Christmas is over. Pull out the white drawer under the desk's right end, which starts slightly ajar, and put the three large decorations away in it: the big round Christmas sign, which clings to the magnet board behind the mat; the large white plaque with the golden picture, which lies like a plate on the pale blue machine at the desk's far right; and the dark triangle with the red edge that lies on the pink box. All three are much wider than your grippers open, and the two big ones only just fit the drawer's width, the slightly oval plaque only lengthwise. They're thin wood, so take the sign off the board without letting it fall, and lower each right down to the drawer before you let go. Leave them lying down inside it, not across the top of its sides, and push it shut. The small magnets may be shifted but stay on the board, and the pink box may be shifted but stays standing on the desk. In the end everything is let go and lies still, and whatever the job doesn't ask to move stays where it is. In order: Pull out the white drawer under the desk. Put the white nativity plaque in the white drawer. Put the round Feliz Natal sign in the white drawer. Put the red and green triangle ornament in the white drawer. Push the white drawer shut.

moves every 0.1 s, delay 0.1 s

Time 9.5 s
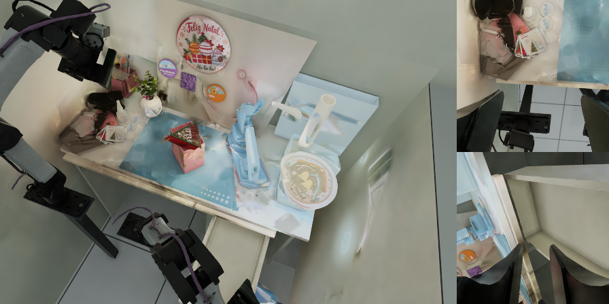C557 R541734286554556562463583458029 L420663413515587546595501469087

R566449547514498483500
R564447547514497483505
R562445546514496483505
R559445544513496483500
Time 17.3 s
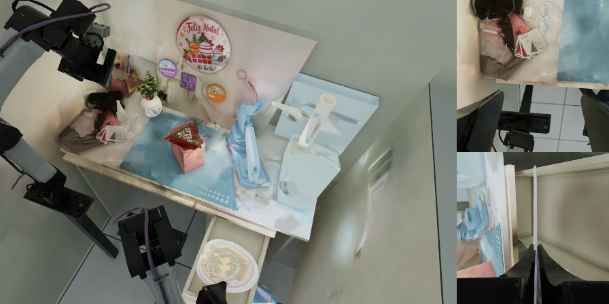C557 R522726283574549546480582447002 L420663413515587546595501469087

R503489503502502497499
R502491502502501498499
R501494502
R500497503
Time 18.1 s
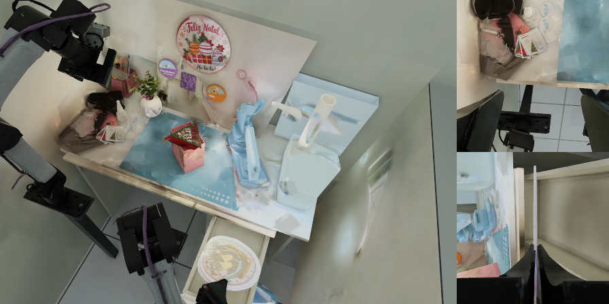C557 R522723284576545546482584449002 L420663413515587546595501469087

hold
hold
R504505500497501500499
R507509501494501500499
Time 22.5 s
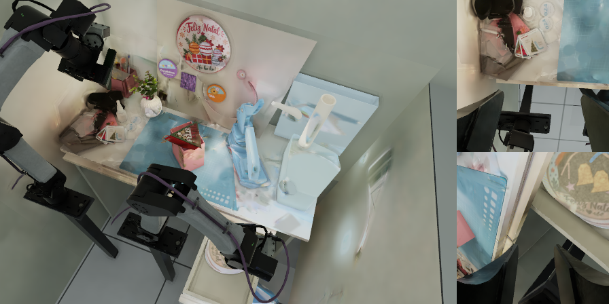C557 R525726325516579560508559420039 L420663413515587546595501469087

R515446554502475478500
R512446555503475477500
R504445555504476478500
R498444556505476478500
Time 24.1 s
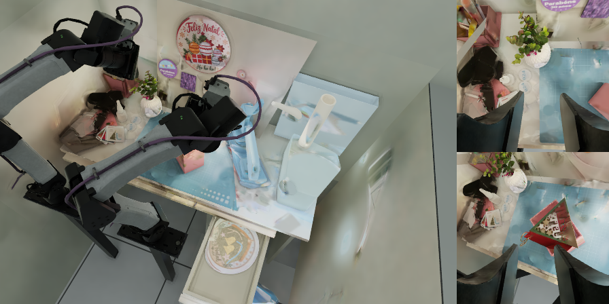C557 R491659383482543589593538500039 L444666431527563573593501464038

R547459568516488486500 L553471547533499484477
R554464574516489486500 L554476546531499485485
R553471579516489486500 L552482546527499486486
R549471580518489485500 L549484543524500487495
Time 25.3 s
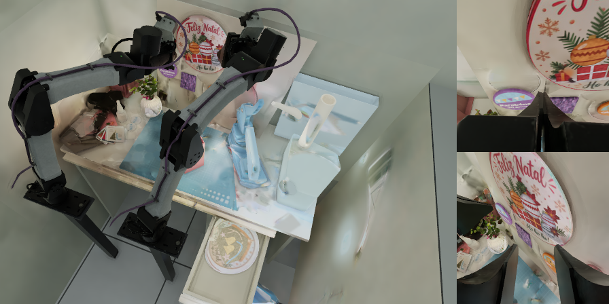C557 R514649441453519586587523543039 L474669457537527589592502461000

R509496517508500492500 L501486509505499497500
R510497517507501492500 L500487509504499497500
R510501517506501493500 L501488508504499497500
R510502516506501493500 L501492505503499498500
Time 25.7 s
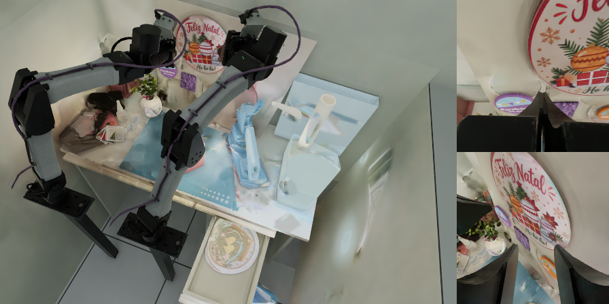C557 R514648441452518586587521544039 L474666459537524590592501462000

R510502515505501493500 L501497502
R510502512504502494500
R508499508503502495500
R506496504503502495500
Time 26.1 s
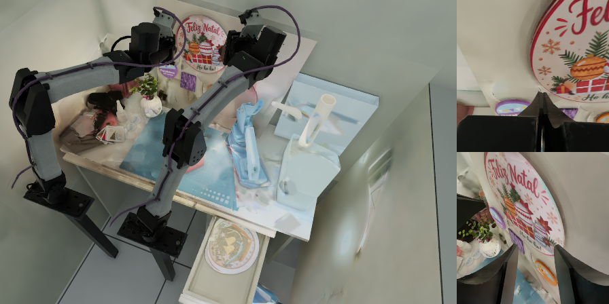C557 R515649445452517586587518545039 L474665460537522590592500462000

R503495502503501496500
R502497501
hold
hold
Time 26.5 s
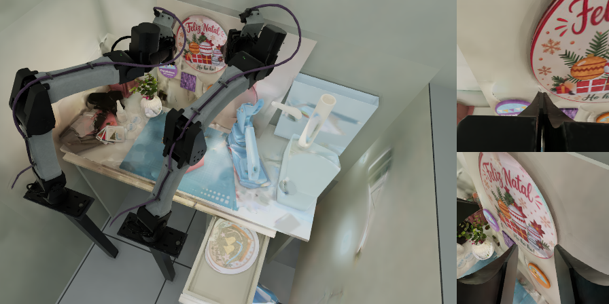C557 R516648446454516587589514545039 L474665460537522590593500462000

hold
hold
R499501501 L502501502
R500501504499501501500 L504502504
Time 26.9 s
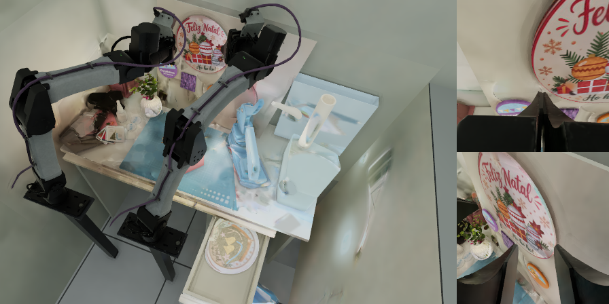C557 R516648446454516587589513545039 L474665460537522591593501462000

R500503509 L507504510
R501504514 L509506514
R501506515 L508506516
R501507513 L505505515
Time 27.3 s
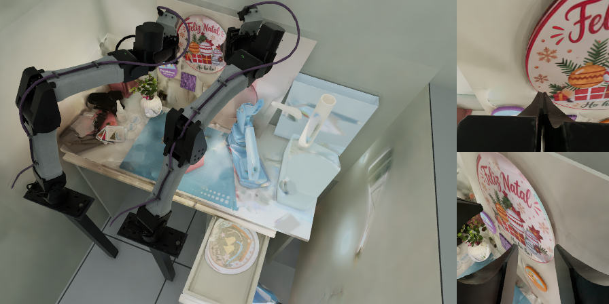C557 R516648448454516587589511545039 L477666463536521591593501463000

R501506507498500503500 L503503513
R502502503 L503502512
R502501501 L504503511
R501503500498500503500 L505503514
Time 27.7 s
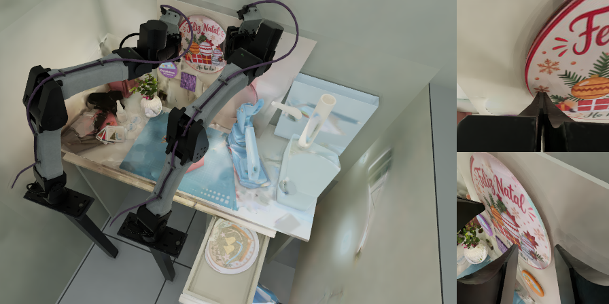C557 R516649451454516587589510545039 L478666466535522591593501464000

R501505500498500504500 L505503514
R500506500497500504500 L504503515
R500505499498500503500 L504503514501501497500
R500504499 L504503514502501497500
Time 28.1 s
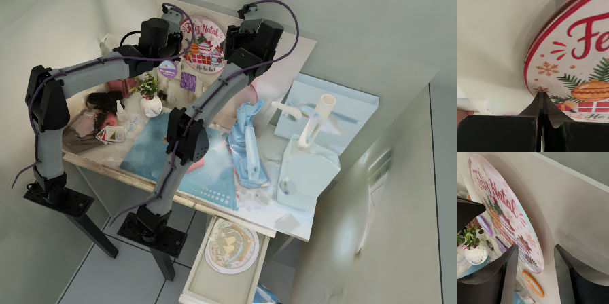C557 R516649451454516587589511545039 L478666466535525591593503464000

R500502499 L504503514502501496500
R500502499 L504503514502501496500
R500502499 L504503514502501496500
R500502499 L504503514502501496500
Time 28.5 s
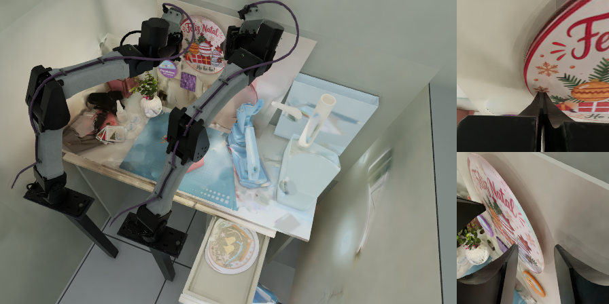C557 R516649451454516587589512544039 L478666466535525591593503464000

R500502499 L504503514502501496500
R500502499 L504503514502501496500
R499502499 L504503514502501496500
L504503514502501496500
L504503514502501496500
R499497499 L504503514502501496500
R499496499 L504503514502501496500
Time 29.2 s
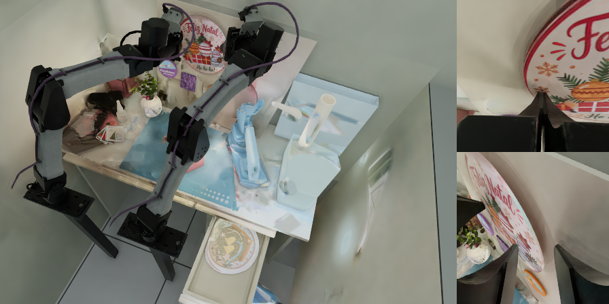C557 R516651451454517587589514544039 L478666466535525591593503464000

R499496499 L504503514502501496500
R499497499 L504503514502501496500
R499497499 L504503514502501496500
R499497499 L504502514502501496500
R500497499 L504503514502501496500
R500497500 L504503514502501496500
R500497500 L504503514502501496500
R499497500 L504503514502501496500
R500497499 L504503514502501496500
R500497499 L504503514502501496500
R500497499 L504502514502501496500
R499497500 L504503514502501496500
R498496501 L504503514502501496500
R497496503501501499500 L504503514502501496500
R493496505 L504503514502501496500
R489496507 L504503514502501496500
R484496508 L504503514502501496500
R481493507502502498500 L504503514502501496500
R484488504503502497500 L504503514502501496500
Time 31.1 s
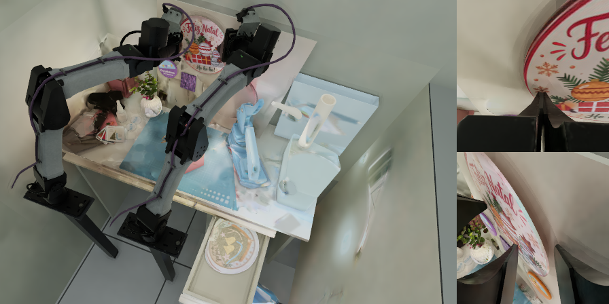C557 R513654453452518586587517545039 L478666466535525591593503464000

R488485502504502496500 L504503514502501496500
R490484501504501497500 L504502514502501496500
R490484501503501497500 L504503514502501496500
R490485501503500498461 L504503514502501496500
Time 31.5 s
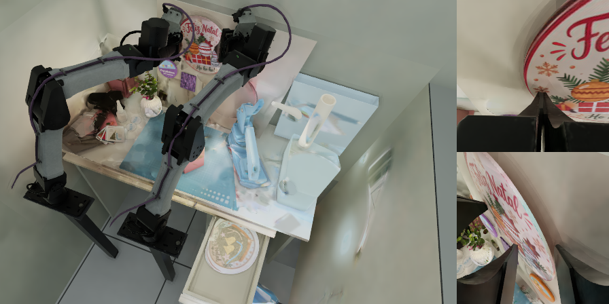C557 R512654453454518587588516544039 L478666466535525591593503464000

R490485501503500498461 L504503514502501496500
R487484500503498499478 L504503514502501496500
R488485501503499499479 L504503515502501496500
R488485501503499499479 L504503514502501496500
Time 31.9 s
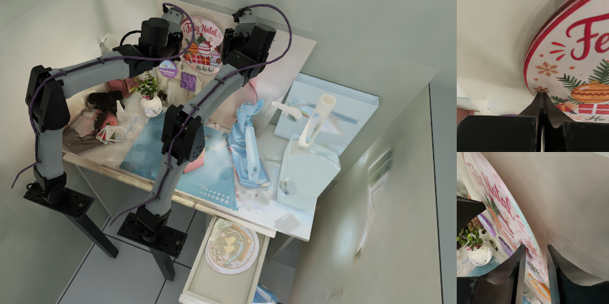C557 R512654453454518587589515543022 L478666466534525590593503464000

R488485501503499499490 L504503514502501496500
R485483497503499498490 L501501508502501496500
R482481493504499498490 L498500503502500496500
R474478482504499498490 L488502487500500497500
R467476474504499498490 L480503471498501498500
R463476470504499497482 L461504460493500501517
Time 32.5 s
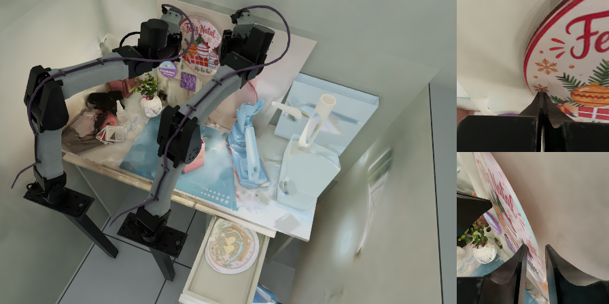C557 R509653449453519586588517544017 L476668465534525590593503464000

R466477470505500496486 L448493456490500501517
R473482466505502495491 L435485456488499501531
R479488461504504495495 L429489456486498502518
R488492451502508494500 L424502457483498504528
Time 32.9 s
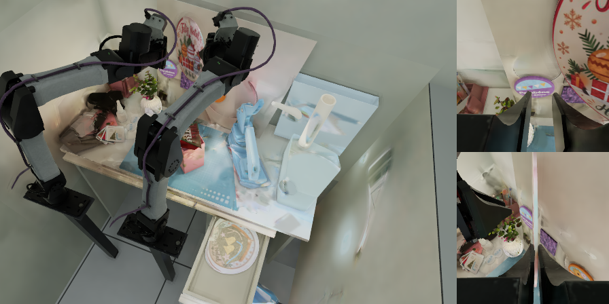C557 R495648435448517584585519549003 L462666454532531590594503466028

R491492440501509494500 L426515455480499506518
R508492432500516492500 L427521452478499507528
R518495428497521491498 L428522450477500508517
R525501426494526491498 L433520450478500506525
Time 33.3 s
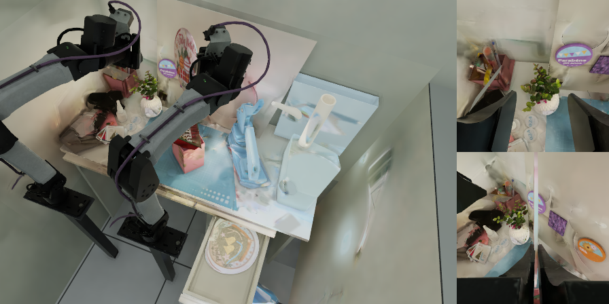C557 R494645416458519589591516539003 L439663444525542587596502471063

R526509425492529492498 L437519451479500505515
R519517423489530493498 L453516461484500503514
R512520422488530493498 L468512471489501502505
R502524422486530493498 L484512479491502501500
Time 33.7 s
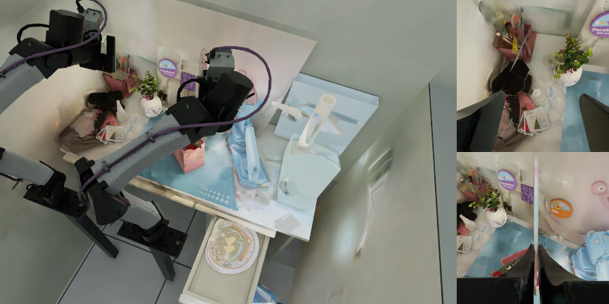C557 R502644392489526596599509509003 L420662436519552583597501477085

R495529422485530494498 L493513483493503501500
R490536427485531497498 L496511484494504501500
R489539432485531500498 L497509485495503500500
R498541439489532503498 L497509485495503500500
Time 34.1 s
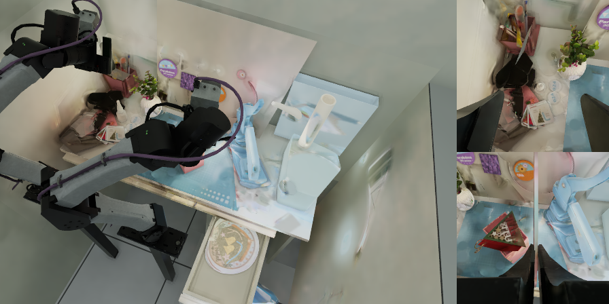C557 R502650368524535591597500475003 L418663434519555582597501477086

R509540444492533505498 L497509486495503500500
R518540446495534508498 L497508488496502500500
R523540447498534509498 L498505492497502500500
R522539445500534510498 L499504496
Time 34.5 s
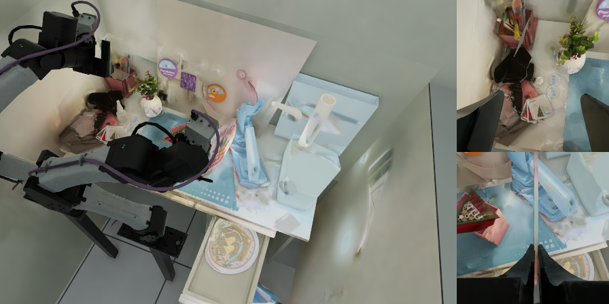C557 R505660349554542573580502440003 L418664431520557579597500475086

R519539444502534510498 L500502499
R518537445504530512498
R518537446507526514498
R523538446511519519498
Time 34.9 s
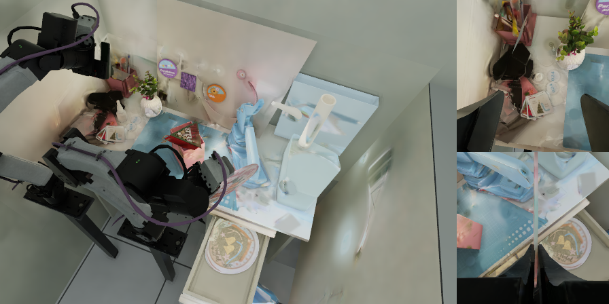C557 R512672332572549550550514415003 L418665431521559578597500474086

R527542446515514523498
R527548447520510525498
R525548448521509524498
R519548450521508522498
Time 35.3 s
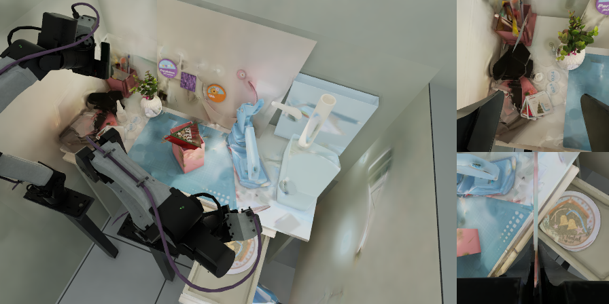C557 R522687314564560548526542413003 L417665431521559578597500474086

R515548452521507519498
R508555456523507519498
R502561460526508519498
R495561470527508518498
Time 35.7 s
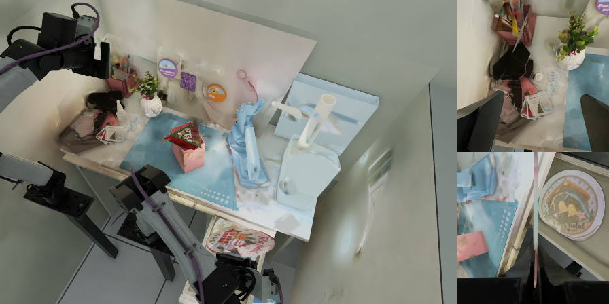C557 R528705298554562557504566425003 L417665431521559578597500474086

R490559476527508516498
R490543486522506512498
R491529493517504509498
R494511501511502505498
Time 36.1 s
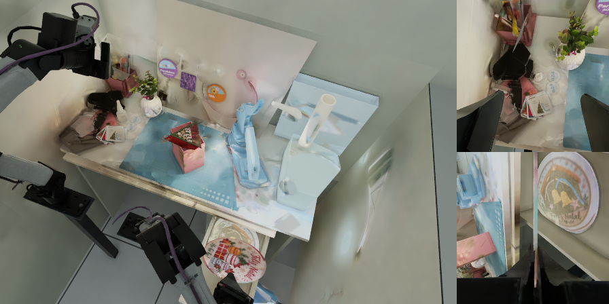C557 R527725288549557566485580442003 L417665431521559578597500474086

R495501505508501503498
R495497507507501502498
R495497507507501502498
R495497507507501502498
R495497507507501503498
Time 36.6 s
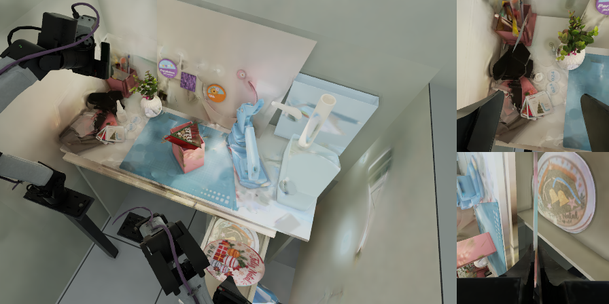C557 R526727287549556567484581444003 L417665431521559578597500474086

R496497508507501503498
R497497508507501502498
R498496506506500502498
R498497504504500501498
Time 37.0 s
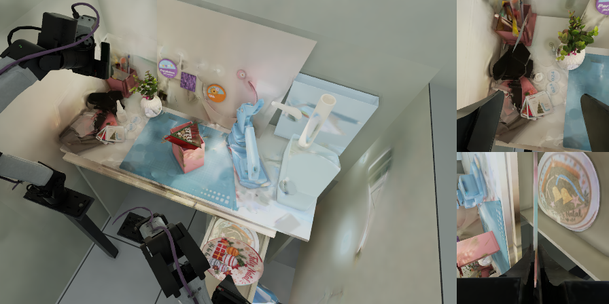C557 R526727288548554569482583447003 L417665431521559578597500474086

R499498502
hold
hold
hold
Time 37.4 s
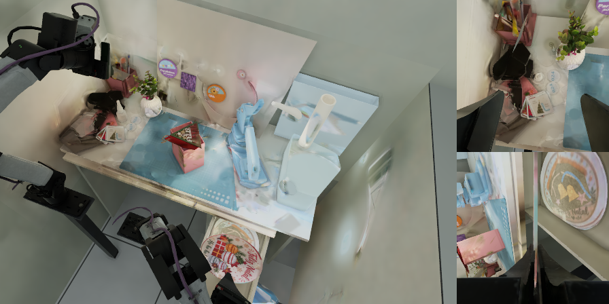C557 R525727289548553570481584450003 L417665431521559578597500474086

hold
R505505500496501500498
R510510502494502499498
R516515514491502500498
R519518525490501501498
R523516531489501500498
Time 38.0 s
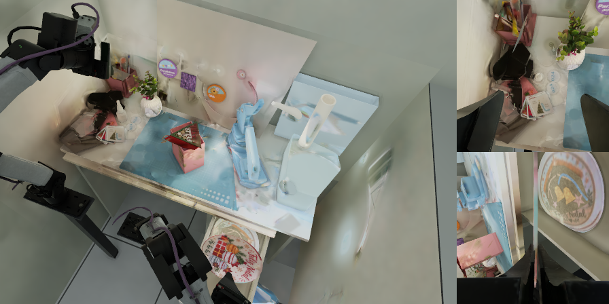C557 R526730292548554569479583449003 L418665431521558578597500474086

R525516526488502498498
R523519519490503497498
R522520515492503496498
R521519513493503495498
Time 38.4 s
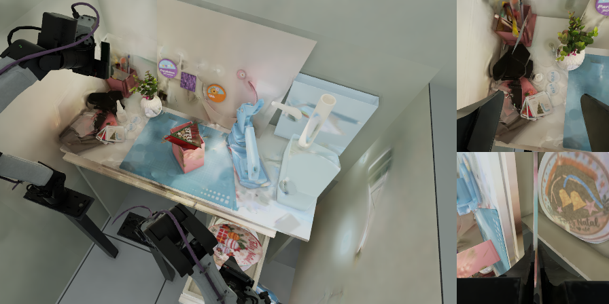C557 R529736303545559567477580445003 L418665431521558578597500474086

R519516513494503495498
R518513512495503495498
R517510510495502495498
R516508509495501495498
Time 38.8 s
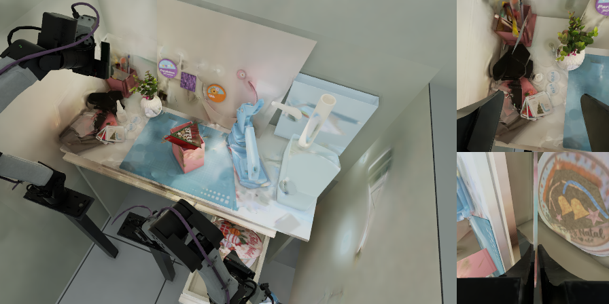C557 R531742309545560566476580444003 L418665431521558578597500474086

R514507510496501495498
R510506509497500496498
R507504509497500497498
R505502506497500497498
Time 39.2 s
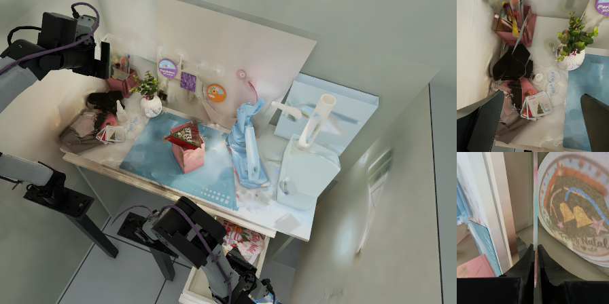C557 R533744312545560566476579444003 L418665431521558578597500474086

R504502504497500497498
R503506500494500498514
R503510496491500499506
R503516492487500500509
